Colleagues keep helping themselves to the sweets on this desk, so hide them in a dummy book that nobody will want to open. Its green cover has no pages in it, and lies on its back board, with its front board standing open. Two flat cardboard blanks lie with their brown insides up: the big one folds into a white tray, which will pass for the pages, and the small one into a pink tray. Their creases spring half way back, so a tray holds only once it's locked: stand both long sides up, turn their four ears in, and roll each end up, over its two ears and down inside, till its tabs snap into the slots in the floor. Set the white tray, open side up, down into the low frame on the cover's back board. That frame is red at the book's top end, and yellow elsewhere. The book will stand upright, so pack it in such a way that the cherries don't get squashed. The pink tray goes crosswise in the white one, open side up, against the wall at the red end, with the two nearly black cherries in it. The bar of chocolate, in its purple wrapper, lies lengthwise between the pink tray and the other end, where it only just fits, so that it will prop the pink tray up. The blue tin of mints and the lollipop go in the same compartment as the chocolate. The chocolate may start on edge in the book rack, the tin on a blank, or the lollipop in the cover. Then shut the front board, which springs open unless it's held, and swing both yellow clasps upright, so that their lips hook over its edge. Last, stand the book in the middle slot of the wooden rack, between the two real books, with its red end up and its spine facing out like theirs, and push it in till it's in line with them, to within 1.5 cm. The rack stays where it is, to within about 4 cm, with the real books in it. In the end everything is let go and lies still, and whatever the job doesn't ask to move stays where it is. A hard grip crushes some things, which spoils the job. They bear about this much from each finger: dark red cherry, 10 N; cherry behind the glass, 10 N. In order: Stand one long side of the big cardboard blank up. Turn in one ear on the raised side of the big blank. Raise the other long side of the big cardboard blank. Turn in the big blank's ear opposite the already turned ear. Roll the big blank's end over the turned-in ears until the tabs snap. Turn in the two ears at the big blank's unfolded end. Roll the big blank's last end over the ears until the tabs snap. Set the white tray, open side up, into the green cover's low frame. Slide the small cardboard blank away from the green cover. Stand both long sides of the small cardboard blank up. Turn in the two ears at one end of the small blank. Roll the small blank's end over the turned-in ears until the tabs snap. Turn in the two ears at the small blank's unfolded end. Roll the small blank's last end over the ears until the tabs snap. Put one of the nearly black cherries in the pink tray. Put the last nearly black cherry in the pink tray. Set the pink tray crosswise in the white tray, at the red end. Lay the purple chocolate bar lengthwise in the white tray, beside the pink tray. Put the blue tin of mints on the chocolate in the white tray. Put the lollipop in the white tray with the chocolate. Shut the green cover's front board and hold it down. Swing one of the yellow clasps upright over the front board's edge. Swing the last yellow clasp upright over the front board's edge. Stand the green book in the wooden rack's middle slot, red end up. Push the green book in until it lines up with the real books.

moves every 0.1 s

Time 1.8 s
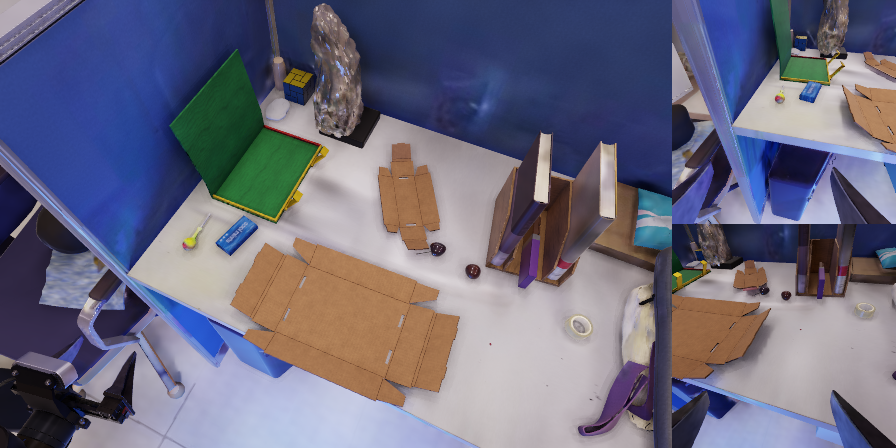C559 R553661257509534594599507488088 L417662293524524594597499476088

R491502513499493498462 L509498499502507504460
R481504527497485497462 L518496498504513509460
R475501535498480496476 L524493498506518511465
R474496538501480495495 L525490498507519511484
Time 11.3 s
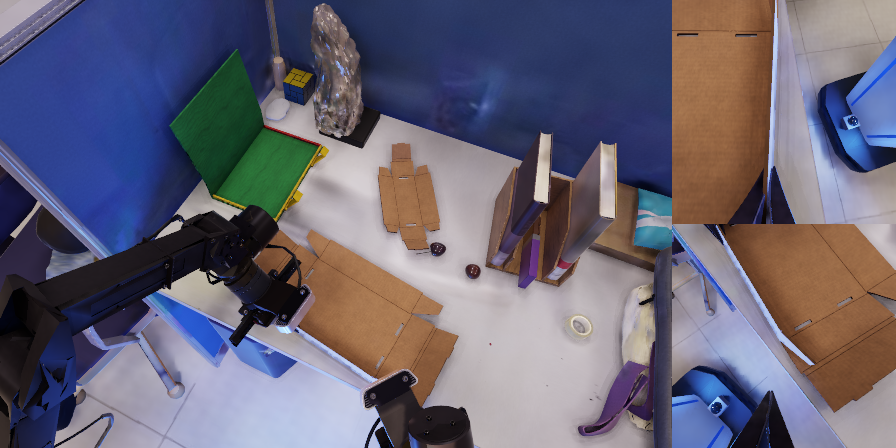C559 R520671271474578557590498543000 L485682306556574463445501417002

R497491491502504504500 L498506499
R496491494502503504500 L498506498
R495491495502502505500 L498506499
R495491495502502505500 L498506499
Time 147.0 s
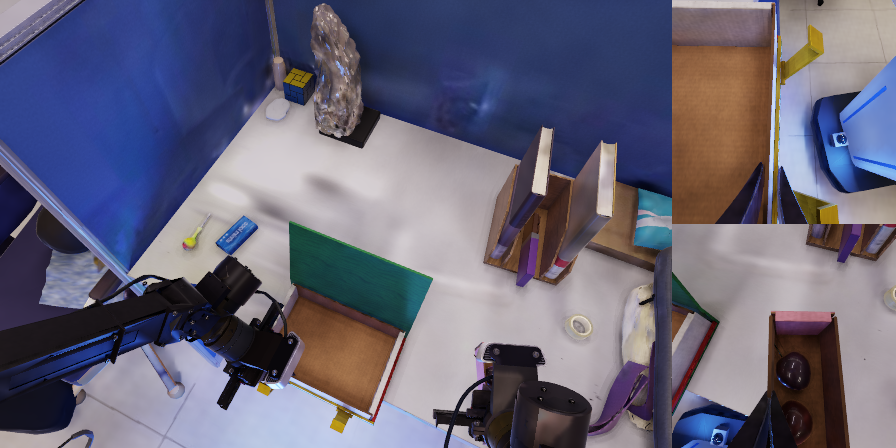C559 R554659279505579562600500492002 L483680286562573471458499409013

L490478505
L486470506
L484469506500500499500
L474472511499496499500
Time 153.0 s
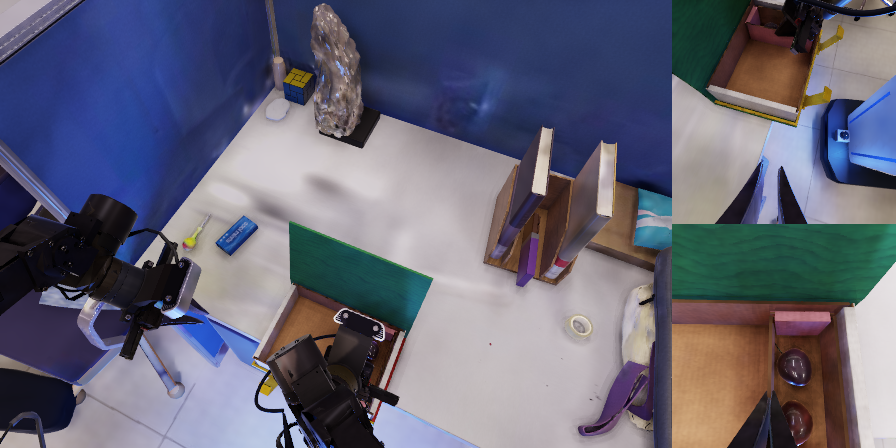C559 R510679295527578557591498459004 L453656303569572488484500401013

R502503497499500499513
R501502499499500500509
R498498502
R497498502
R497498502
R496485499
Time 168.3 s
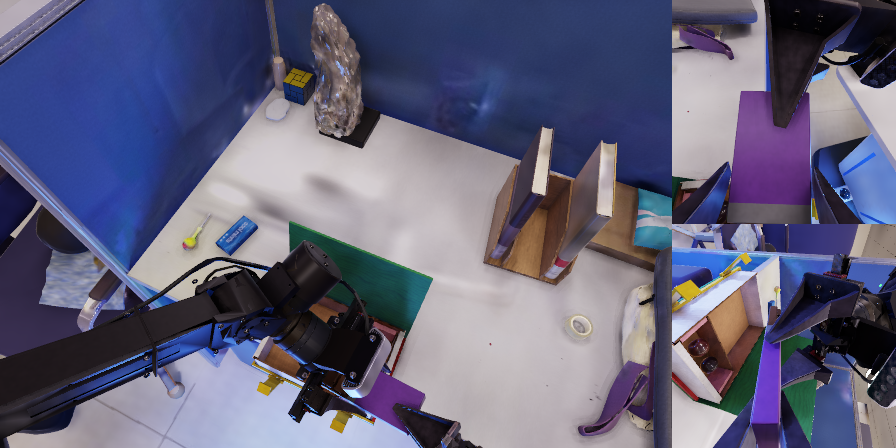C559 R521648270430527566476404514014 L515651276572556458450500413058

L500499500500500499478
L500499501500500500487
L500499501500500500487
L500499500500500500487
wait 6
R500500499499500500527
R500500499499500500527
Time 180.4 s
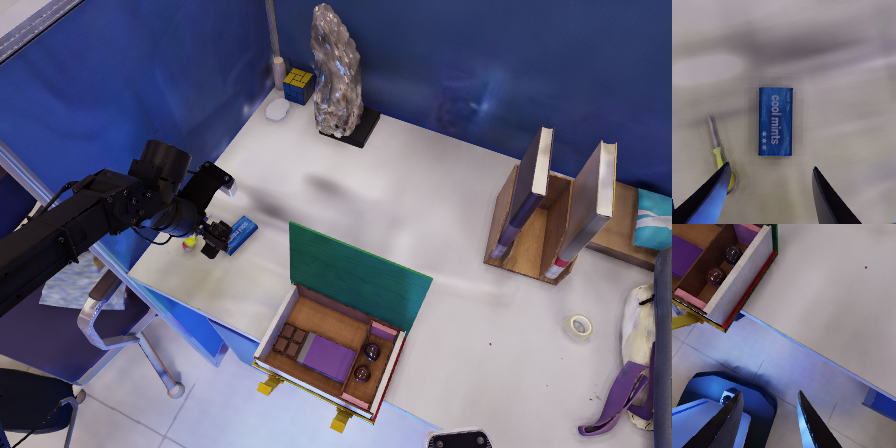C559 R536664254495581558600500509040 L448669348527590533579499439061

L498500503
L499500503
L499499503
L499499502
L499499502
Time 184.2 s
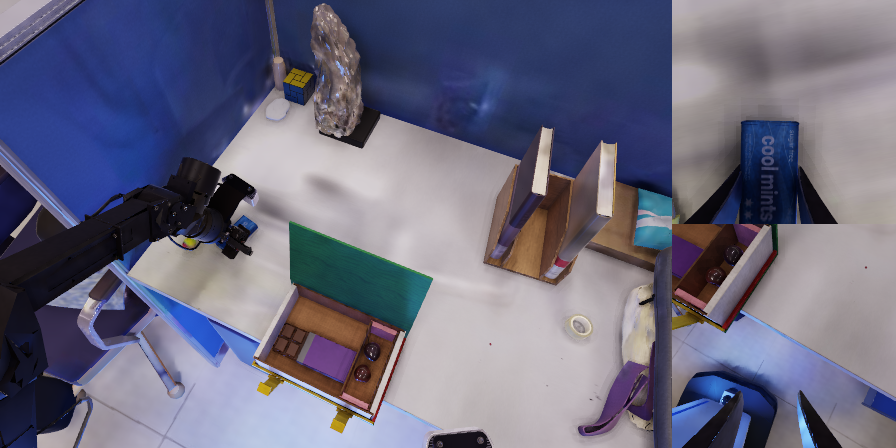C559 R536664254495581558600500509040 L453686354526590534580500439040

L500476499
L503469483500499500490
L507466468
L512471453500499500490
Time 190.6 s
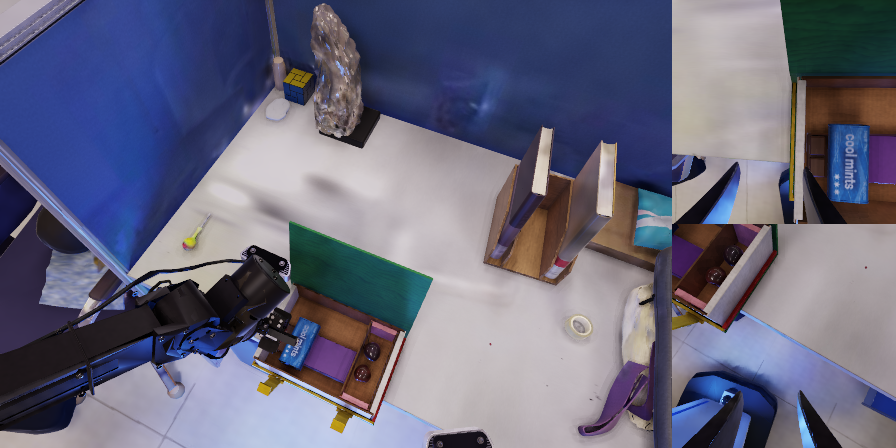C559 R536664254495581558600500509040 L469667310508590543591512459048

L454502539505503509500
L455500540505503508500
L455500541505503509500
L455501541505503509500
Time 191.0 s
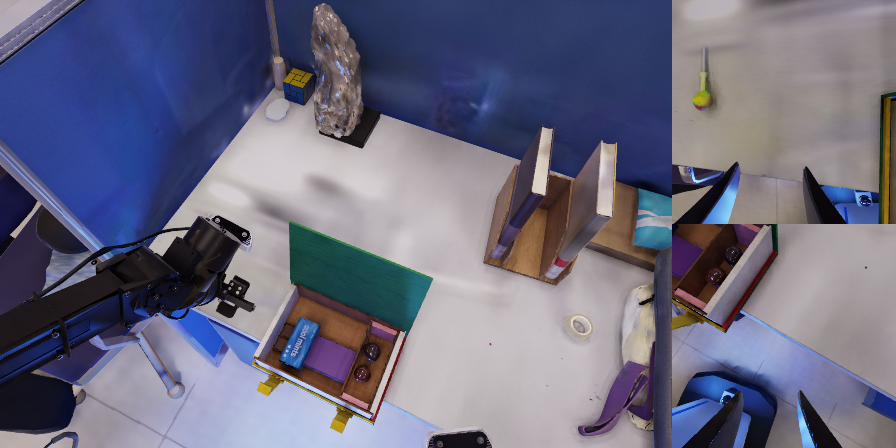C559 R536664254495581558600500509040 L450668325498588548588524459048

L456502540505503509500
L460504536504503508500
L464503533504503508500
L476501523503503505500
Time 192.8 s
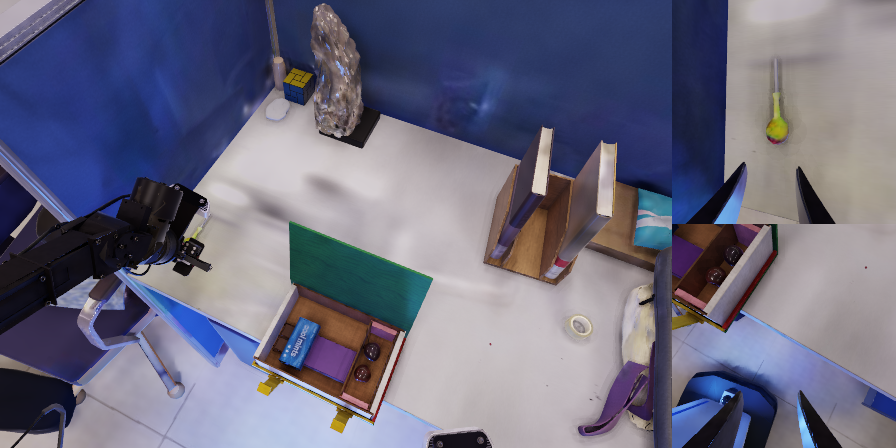C559 R536664254495581558600500509040 L430675343495588548588526461038

L499517508497495493500
L501513506499498496500
L502511507
L501512507
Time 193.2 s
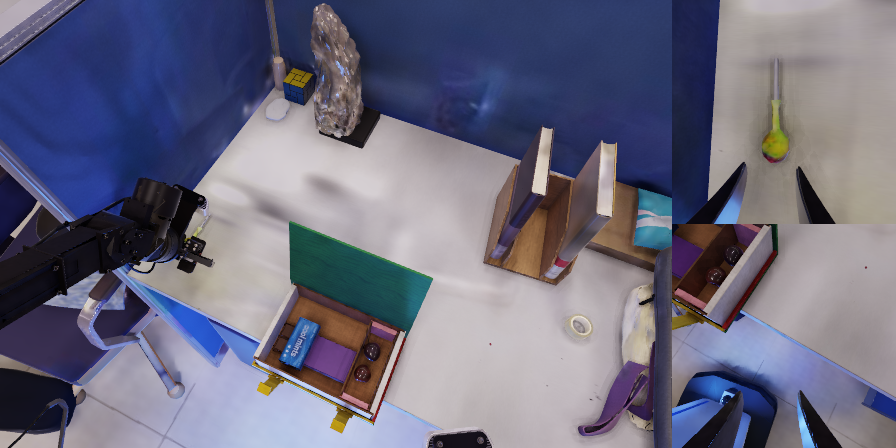C559 R536664254495581558600500509040 L430680346497589546591522464038

L500510505
L500508505
L500507504
L501507504
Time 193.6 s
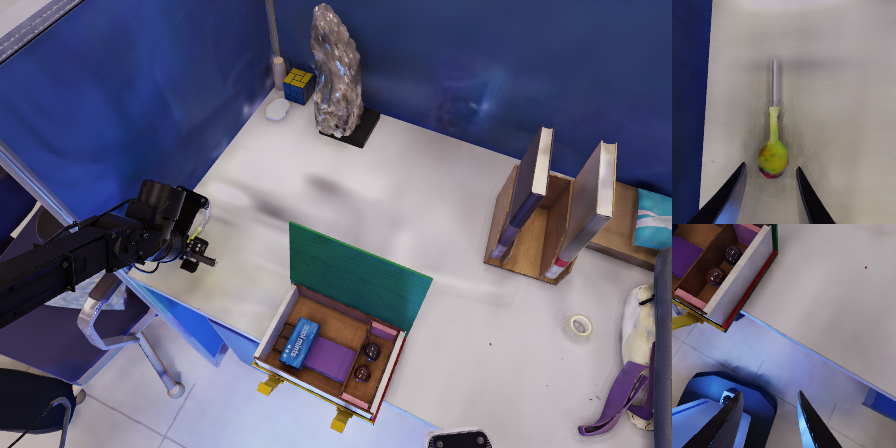C559 R536664254495581558600500509040 L430683347497589546591521464038

L501507504
L500507503
L500504502
L500502501
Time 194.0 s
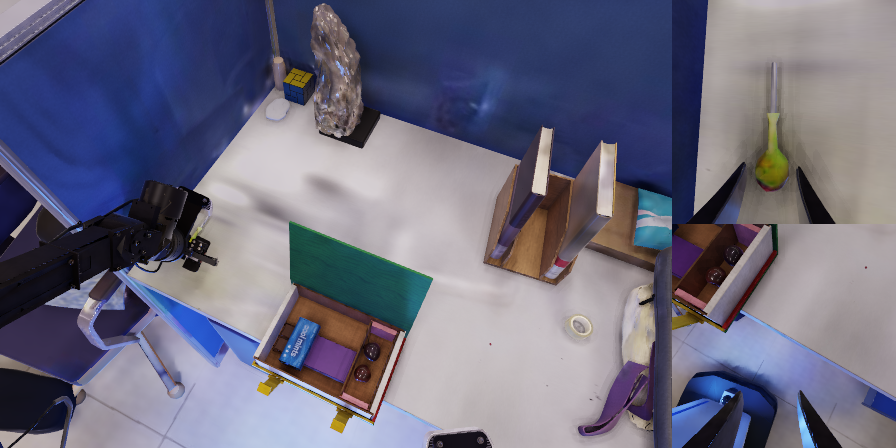C559 R536664254495581558600500509040 L430685348497589546591521465038

hold
hold
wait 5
L500500500499500500472
L500500500499500500472
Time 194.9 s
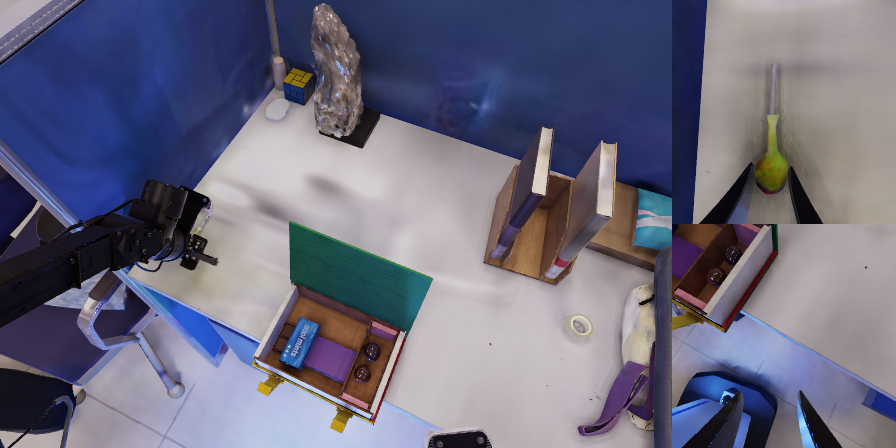C559 R536664254495581558600500509040 L430685349498589546591521464027

L500500499499500500483
L499501498500500500487
L499500499500500500487
L500500499500500500487
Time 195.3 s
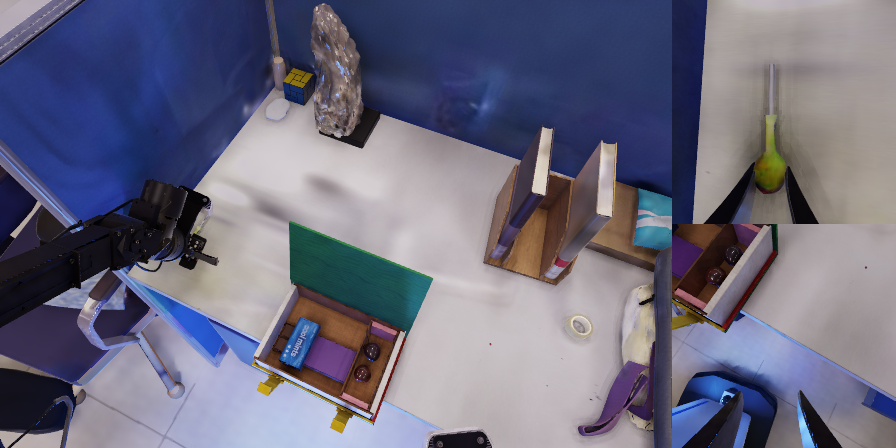C559 R536664254495581558600500509040 L430685349498589546591521464023

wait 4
L500488498
L500476498
L511471486500500499490
L521472473500500497490
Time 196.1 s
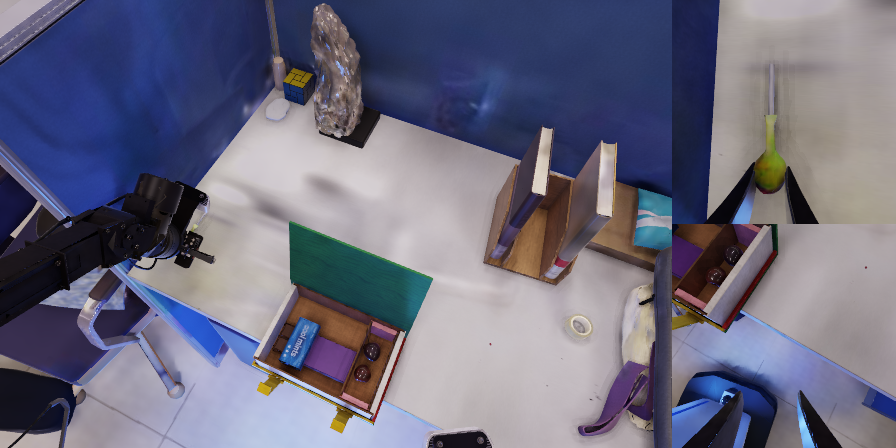C559 R536664254495581558600500509040 L432678345498589545591520463023

L531482458499500496490
L531489454499499496490
L532492453499499497490
L532491454499499496490
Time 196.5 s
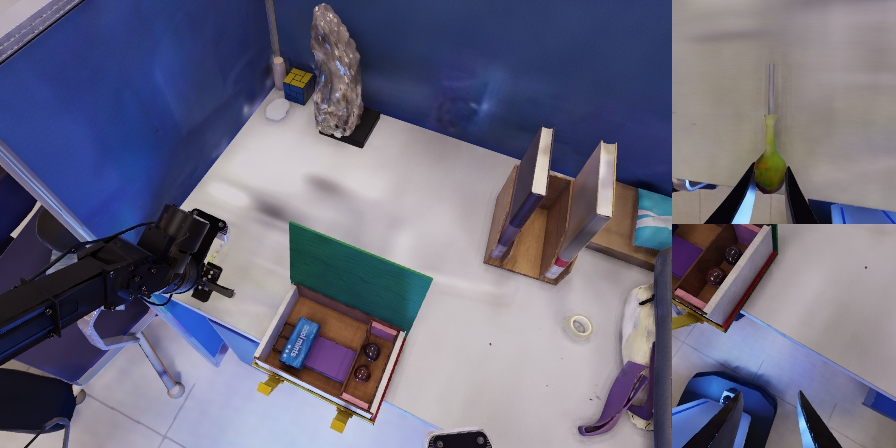C559 R536664254495581558600500509040 L445674327503590543591515461023

L533491455500498496490
L533490455500498496490
L537490458499498496490
L540490461499498496490
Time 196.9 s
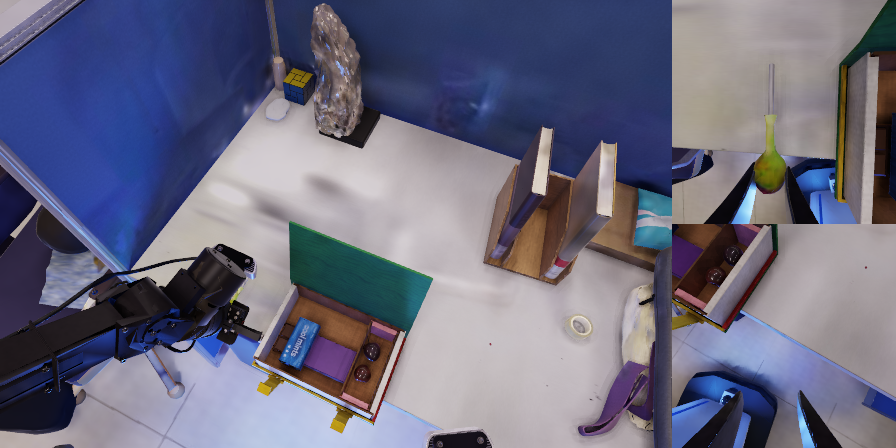C559 R536664254495581558600500509040 L460670309508591541591510459023

L544490465499498496490
L547490469499498496490
L548491471499498496490
L548491471499498496490
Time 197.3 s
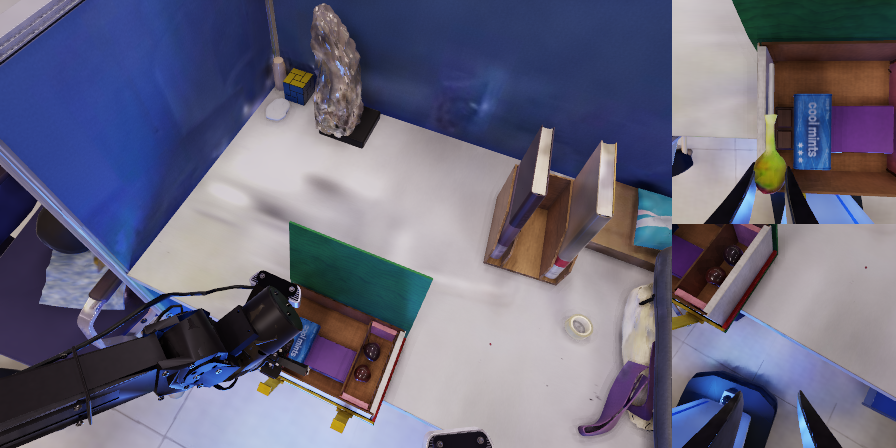C559 R536664254495581558600500509040 L479667297514591539591504458023

L544492474499498496490
L539493477499498497490
L526495486500497498490
L516496492
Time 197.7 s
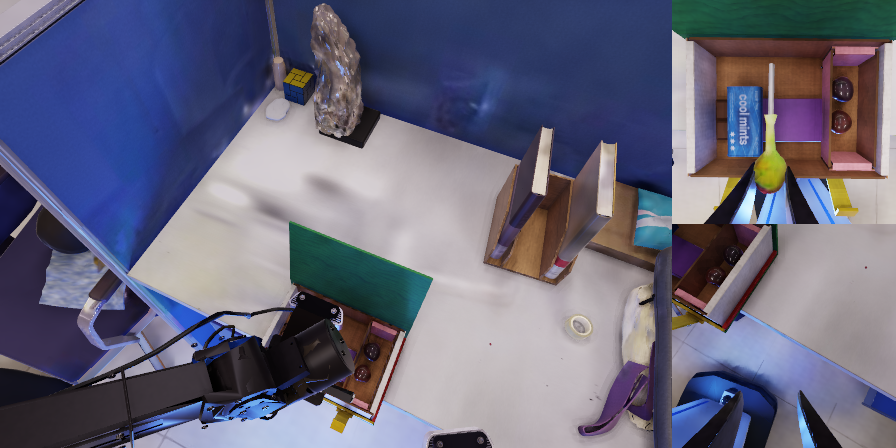C559 R536664254495581558600500509040 L492665288517591537591500458023

L507498498
L503499500
L501499502
L501499503
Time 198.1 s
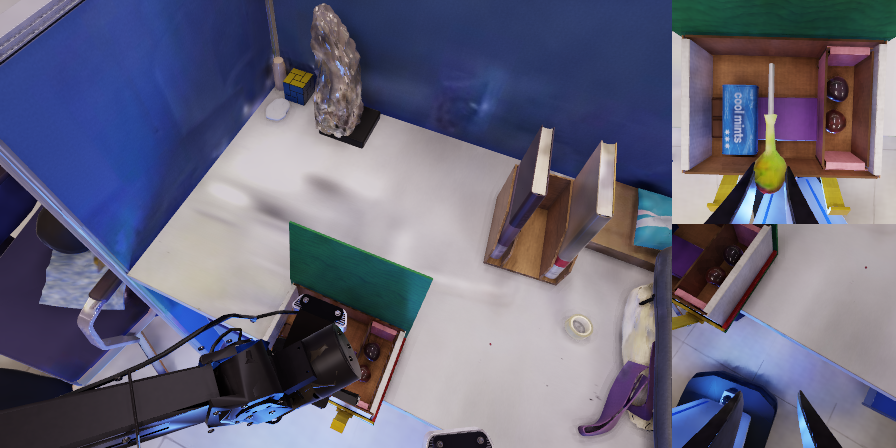C559 R536664254495581558600500509040 L493664288517591537591500459023

L501499503
L502499503
L501499502
hold
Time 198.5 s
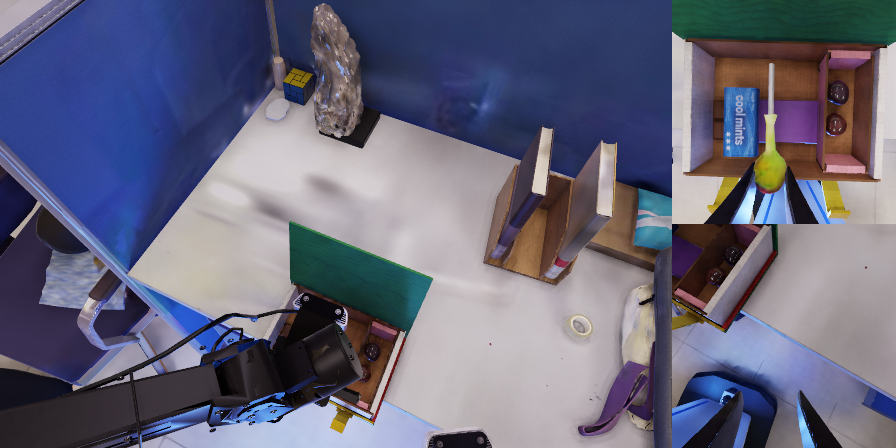C559 R536664254495581558600500509040 L493664288516591538592501460023

hold
hold
L510510503
L518518506
L519520506
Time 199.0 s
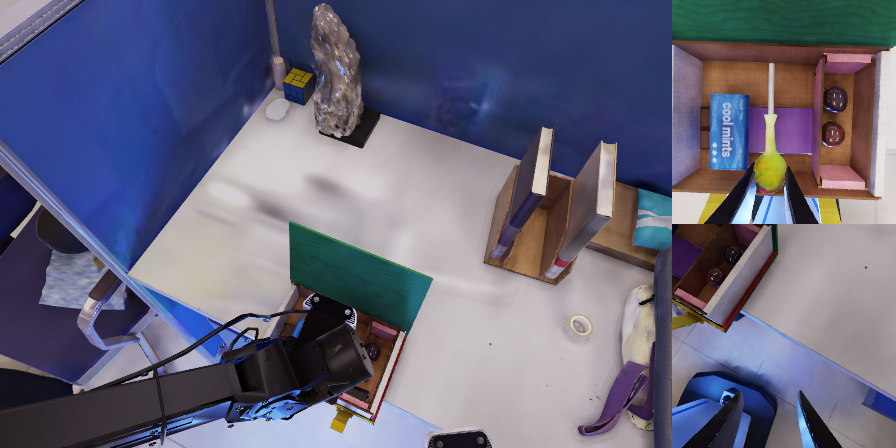C559 R536664254495581558600500509040 L496668290515591538592501460023

L512517504
L507514503
L504514502
L502513501
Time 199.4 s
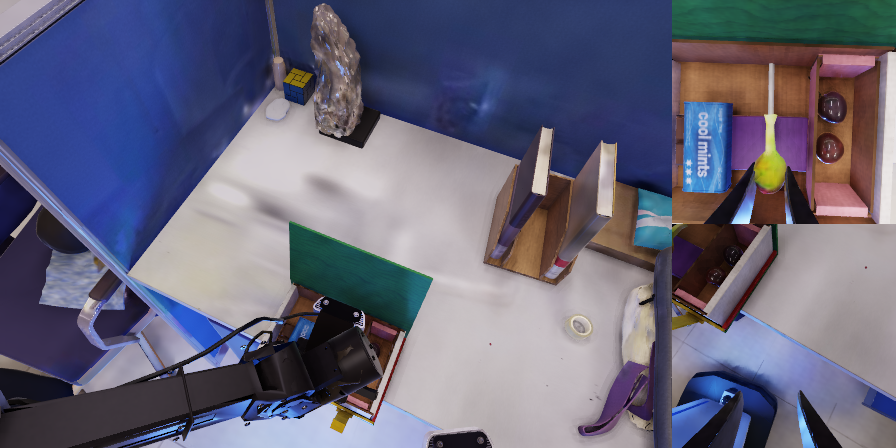C559 R536664254495581558600500509040 L499674291516591539592501461023

L502510501
L501508500
L500508500
L500509500
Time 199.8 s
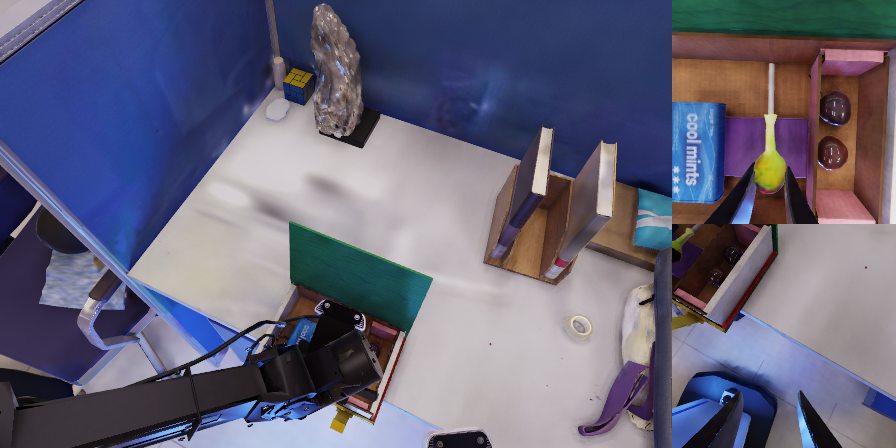C559 R536664254495581558600500509040 L500677291516591539592501461023

L500510501
L500508501
L500504501
hold
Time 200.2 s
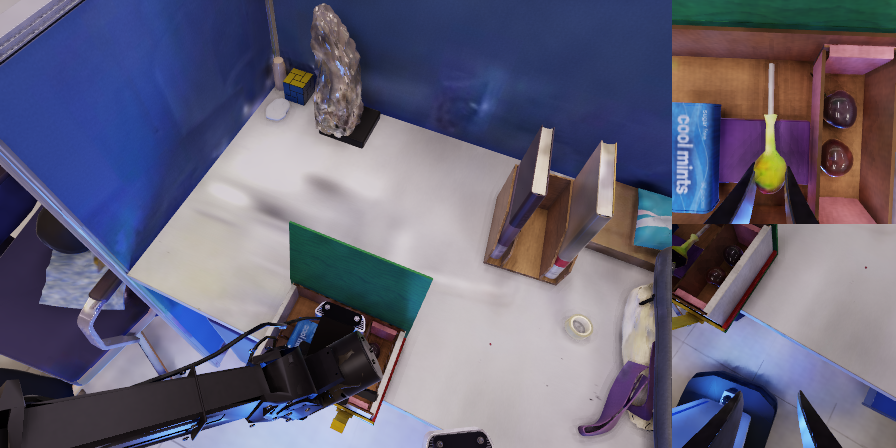C559 R536664254495581558600500509040 L500679291516591539592501461023

hold
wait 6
R495502501501504506460 L500501499500501500514
R489503502503509513460 L500500499500501500511
R485505502504512517475 L500500499500501500508
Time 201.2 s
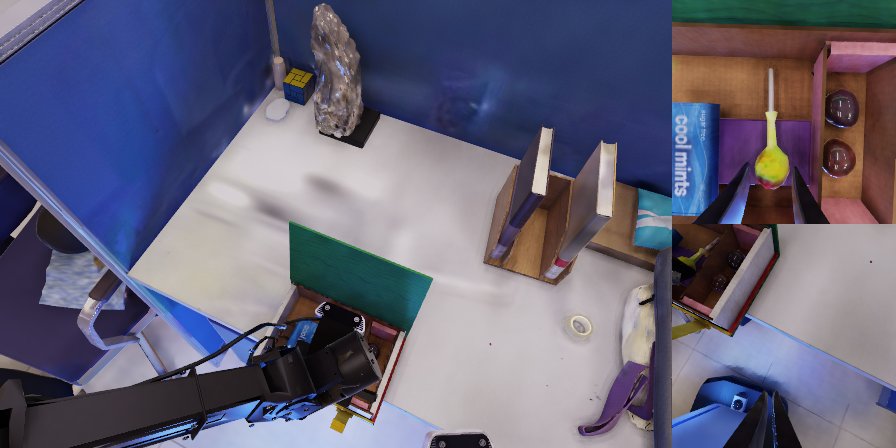C559 R534665254492580560600509502003 L500680291516591539592501460033

R484505503504513519495
R485504504504513519500 L499485497
R485503504504514519500 L498471495
R485504504504514519500 L496461494
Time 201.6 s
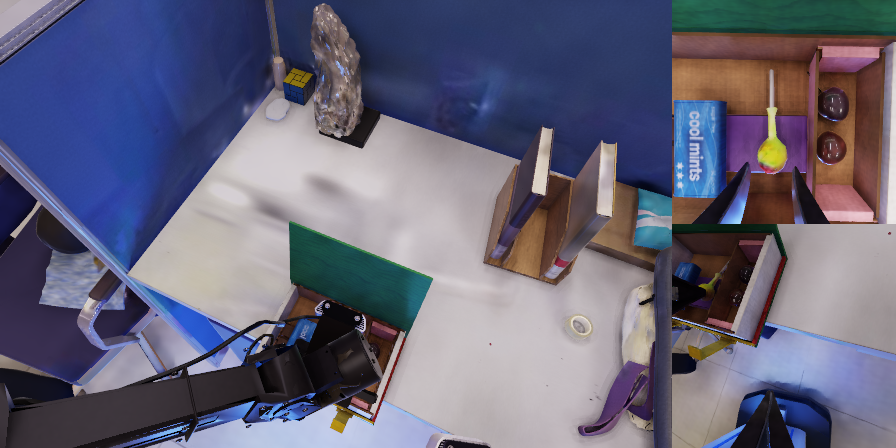C559 R529666255484575564595529490000 L500676290516591538591501459033

R486504504505514518500 L494459494500501499500
R487503504505514518500 L488469499502507496500
R487502505505515518500 L484477505504513492500
R487503505505515519500 L485486511506516490500
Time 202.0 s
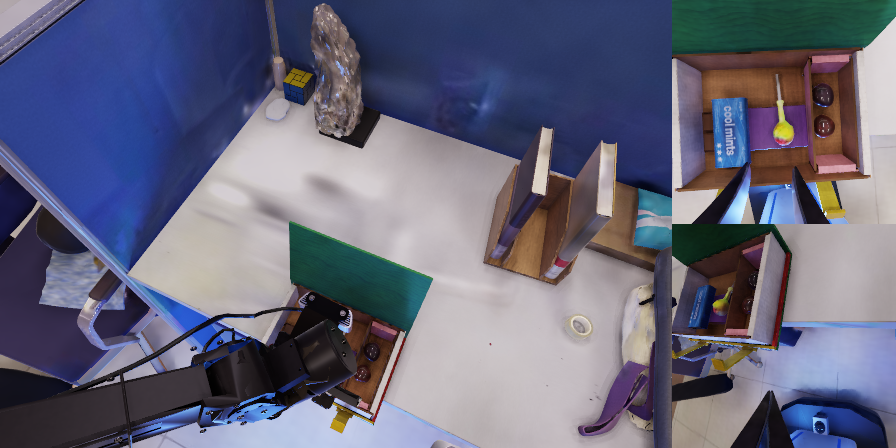C559 R522668256479567571582552476000 L494663290526589538587496450033

R488503505505515519500 L488490514507517488500
R488502505505515518500 L490492513507518488500
R488501505505515518500 L491491513507519488500
R488502505505515519500 L490490513507519488500
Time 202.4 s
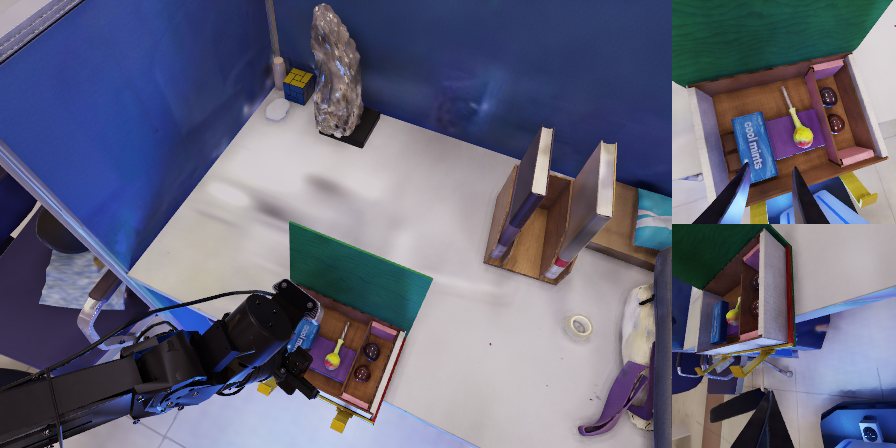C559 R517670257477559578564569466000 L488662295545581537574489433033

R488502505505515519500 L490491513507519487500
R488501505505515519500 L490491512508519487500
R489501505505515519500 L491490512508520487500
R489501505505515519500 L491490512508520488500
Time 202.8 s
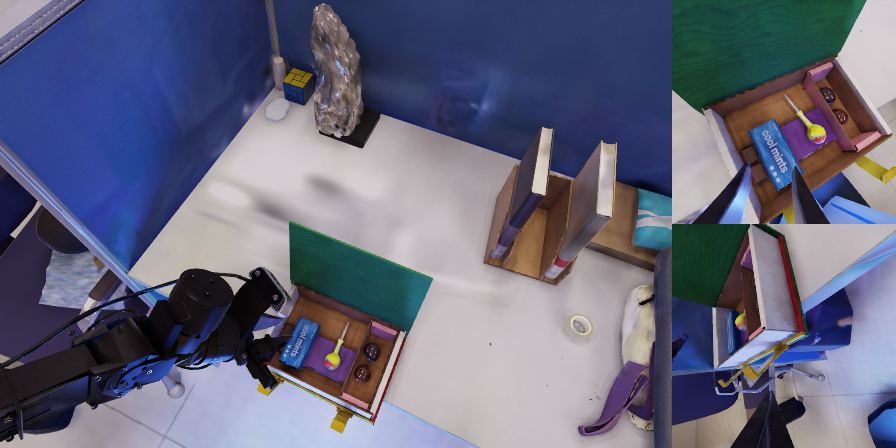C559 R512672257478551583541582460000 L482661300563571531556486418033

R489500505506515519500 L491490513508520488500
R489500505506516519500 L491491514507520487500
R489500505506516520500 L492491515507520487500
R490500504506515520500 L494492518507520488500
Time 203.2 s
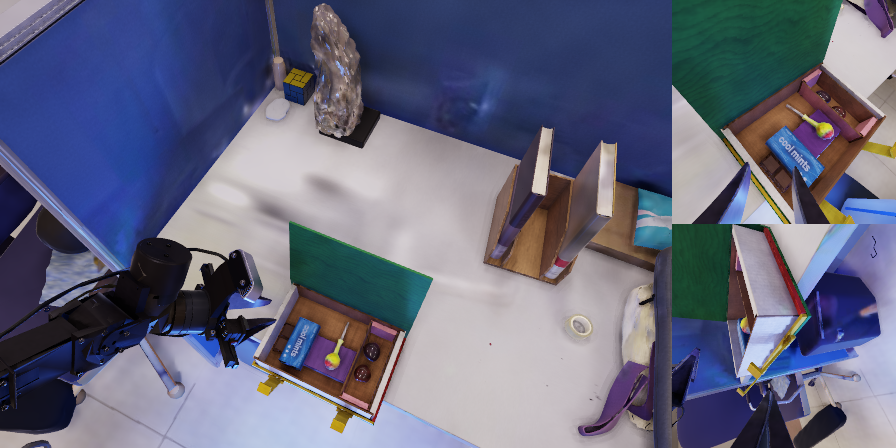C559 R507674258483543589515590459000 L476659307578559520535486407033

R490499504506515520500 L495492522507520488500
R491499504505514518500 L499490530508520487500
R492498504505513517500 L501492535507521487500
R496498502504510512500 L504492542507520488500
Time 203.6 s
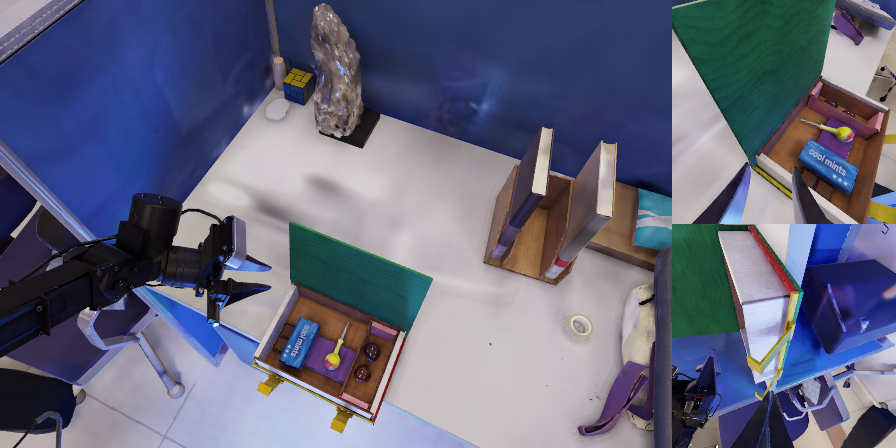C559 R502674259488536593491592463000 L475657321588546506512491401033

R499499501503507508500 L506493545506520488500
R501499501502504504500 L506493542505519489500
R502499501501502502500 L505494535504517489500
R502499500 L503495521502513492500
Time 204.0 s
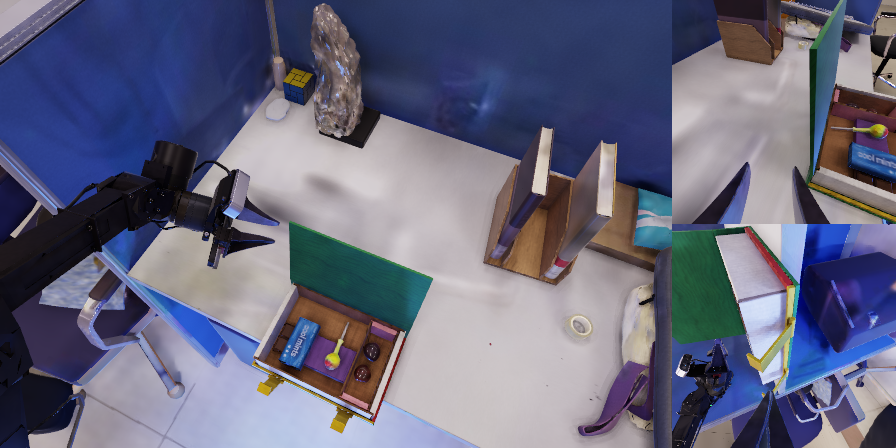C559 R502674259490534593485592465000 L477656340593536491491499400033

R503500500 L501495511501509494500
R503500500 L501495501499505496500
R503499500 L501495497499503497500
R503500500 L501495497499502497500
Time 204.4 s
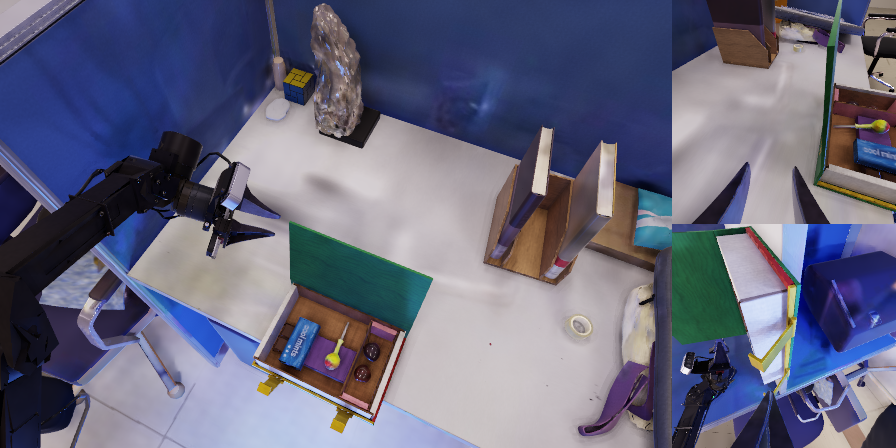C559 R502674259490534594484592465000 L477656342593534487486500401033

R502501500 L501496497499502497500
L501496497498501497500
L501496498498501497500
L501497499
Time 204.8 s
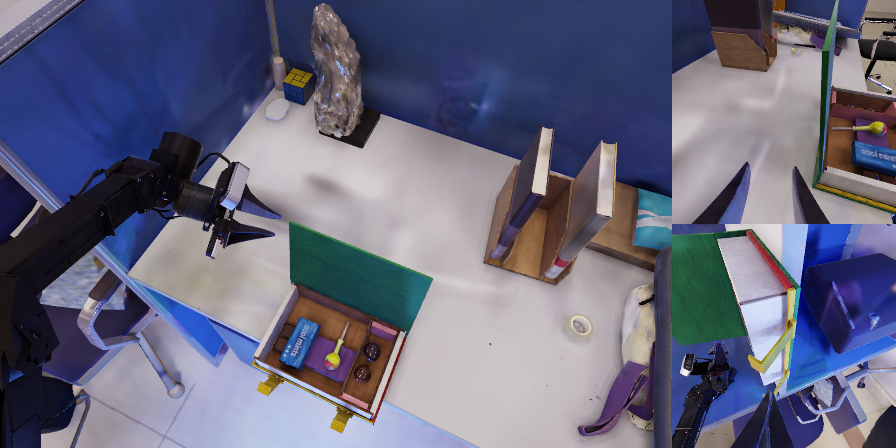C559 R502674259490534594484592465000 L477655342594532486485500401033

L500498499
hold
hold
hold
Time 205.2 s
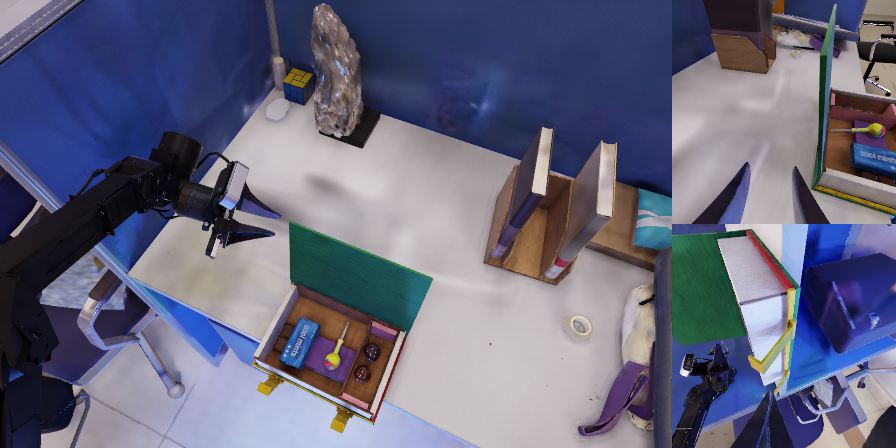C559 R502674259490534594484592465000 L477655342594531486485499401033

L510500494500500500466
L520499488500500500466
L528496484501500500480
L528494485
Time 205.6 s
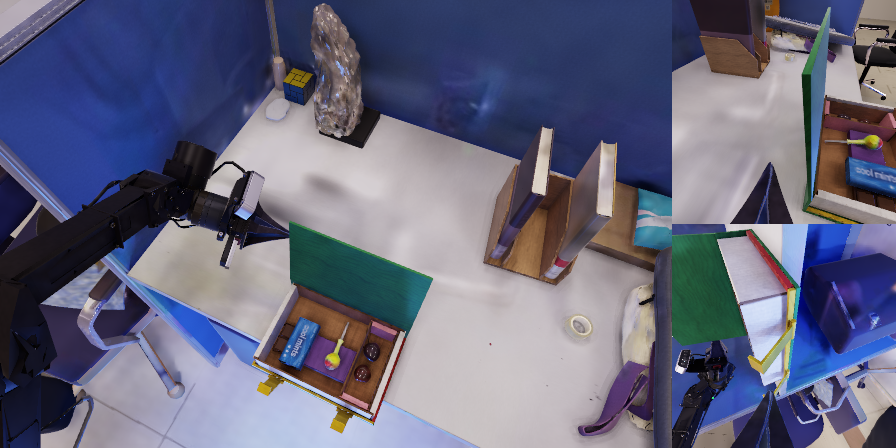C559 R502674259490534594484592465000 L485656336594530484484498401000

L519494484503499501500
L511494480502498501500
L503492476
L499491474
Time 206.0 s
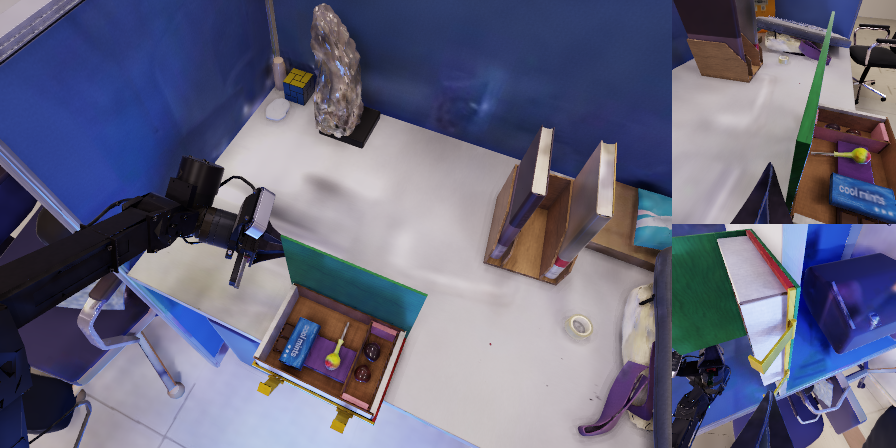C559 R502674259490534594484592465000 L488654328594531485485498401000

L495494473
L491498473
L489505474
L489509474
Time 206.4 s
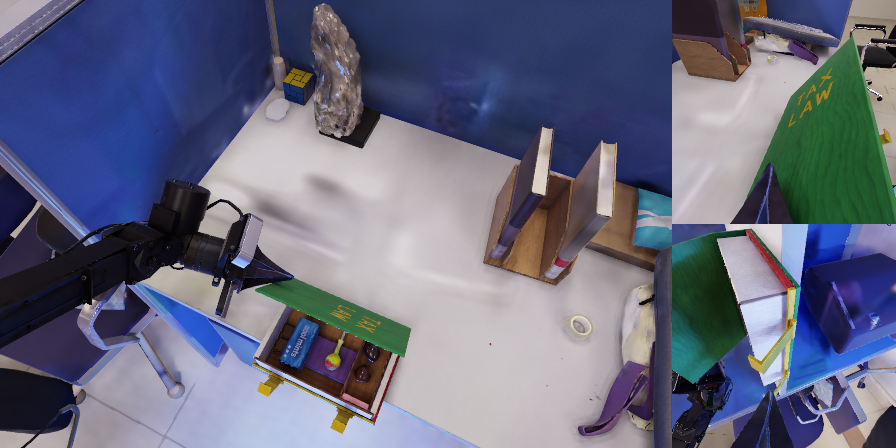C559 R502674259490534594484592465000 L484655316594531485485498401000

L491513477
L492515480
L493518483
L494520485
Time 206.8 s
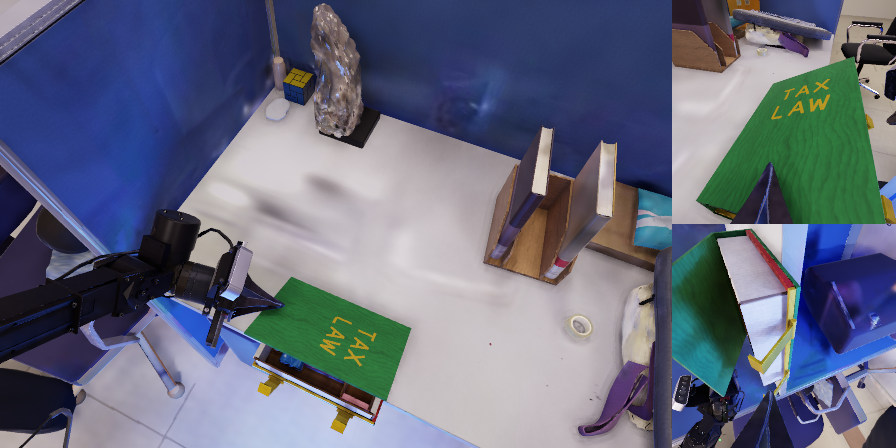C559 R502674259490534594484592465000 L481661308594531485485498401000

L495520489
L497518493
L499511497
L499512498
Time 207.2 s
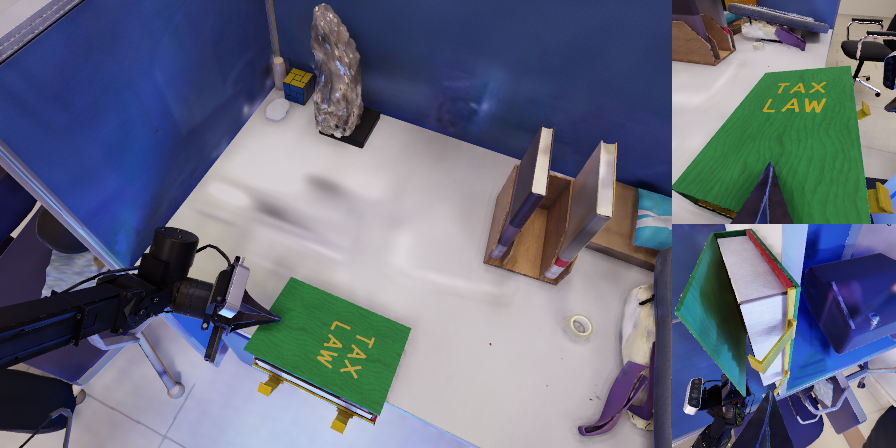C559 R502674259490534594484592465000 L479666305594530485485499401000

L499513498
L499513498
L500511499
L500511500
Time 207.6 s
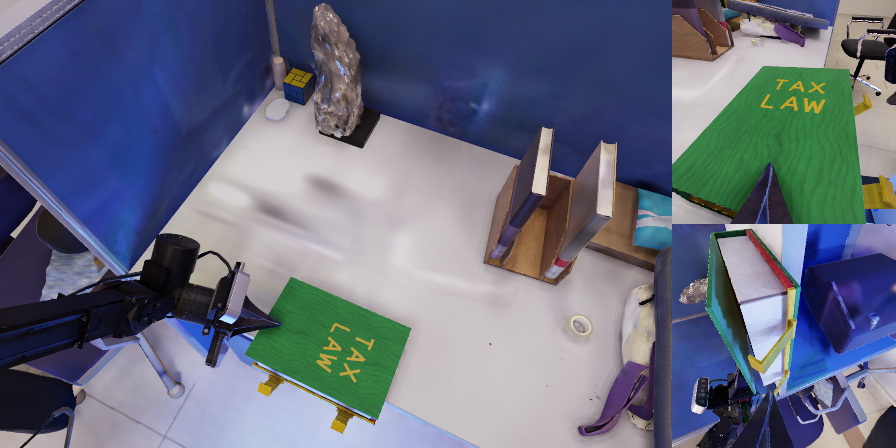C559 R502674259490534594484592465000 L479669304594530485485499401000

L500510500
L500510500
L500510500
L500510500
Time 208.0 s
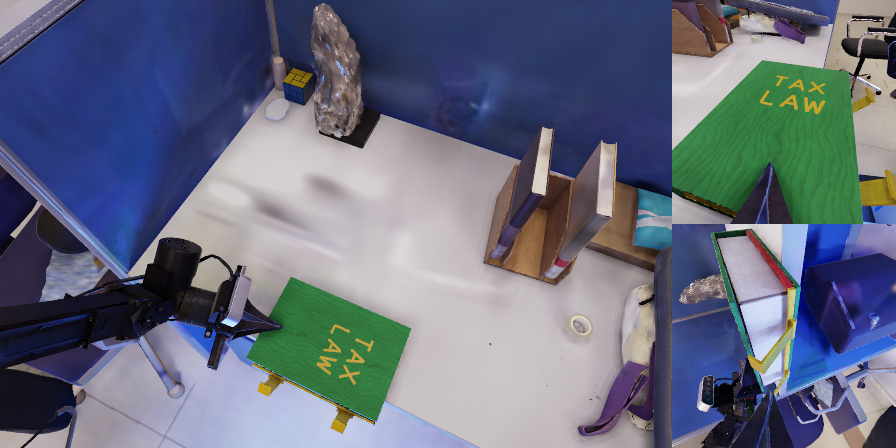C559 R502674259490534594484592465000 L479672304594530485485499401000

L500507500
L499505501
L499506501
L499506501
L499506501
L499506501
L499505501
L499505501
L499505501
L499505501
L499504500
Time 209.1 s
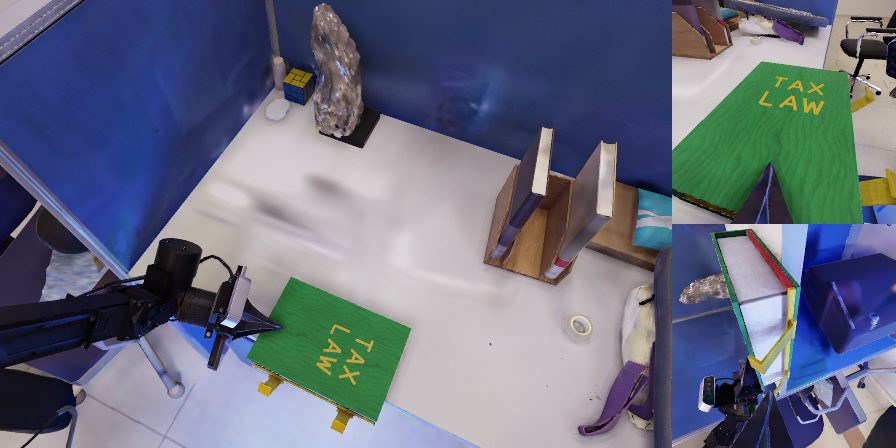C559 R502674259490534594484592465000 L479672304594529485484500401000

R501509512 L499504500
R502518524 L499504500
R498513520 L500504500
R497496515502498502500 L500504500
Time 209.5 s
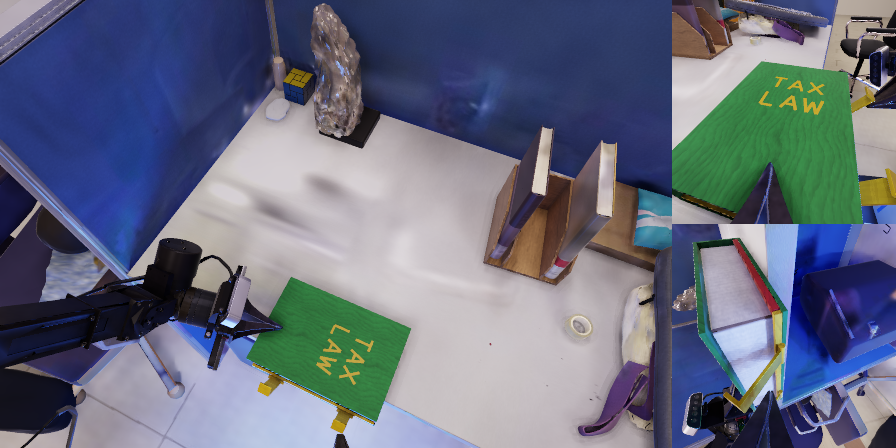C559 R504680265493535594485592465000 L479672304594529485484500401000

R501488514 L499504500
R504490515 L499504501
R504492514 L500504500
R503494512 L499504500
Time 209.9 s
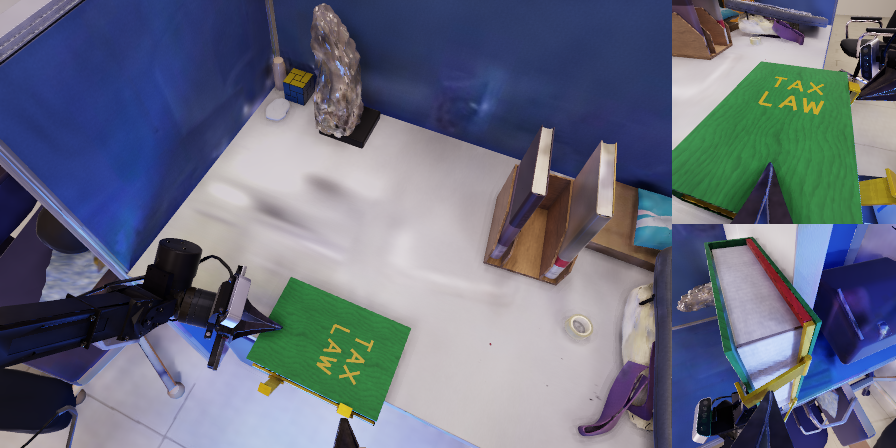C559 R506676271492534594484592465000 L479672304594529485484500401000

R502496511 L499504500
R501498507 L500504500
R499498503 L499504500
R488500492 L499504500
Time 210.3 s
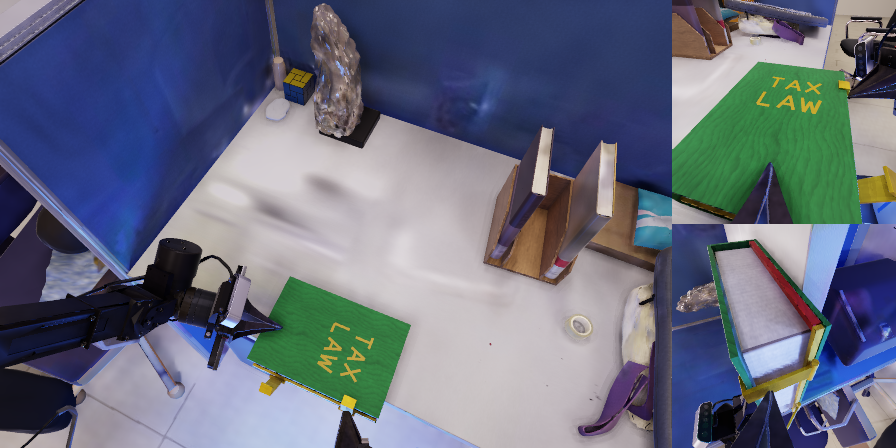C559 R506676273492534594484592465000 L479672304594529485484500401000

R478502482 L499504500
R469506487 L500504500
R467507496 L500504500
R472505501 L499504501
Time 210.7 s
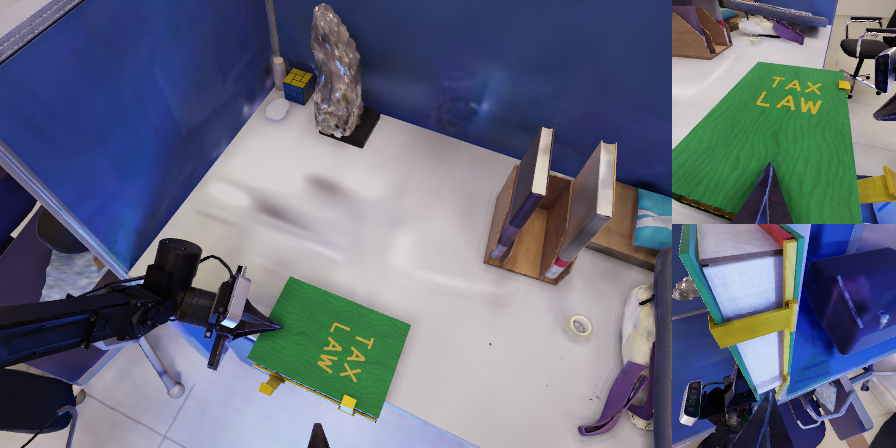C559 R494677269491533594485593466000 L479672304594529485484500401000

R473505506 L499504501
R470505512 L500504500
R466505514 L499504500
R477504509 L499504500
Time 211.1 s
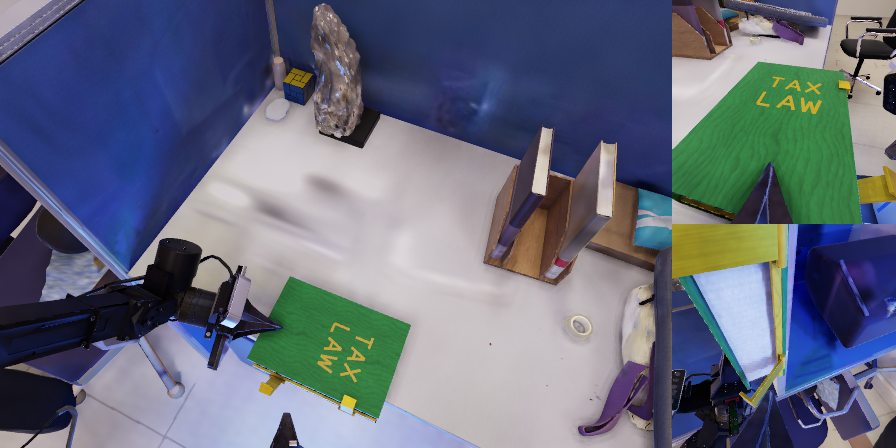C559 R483679273491533594484593466000 L479672304594529485484500401000

R481502512 L500504500
R480500517 L500504500
R479499518 L499504500
R491496515 L499504501
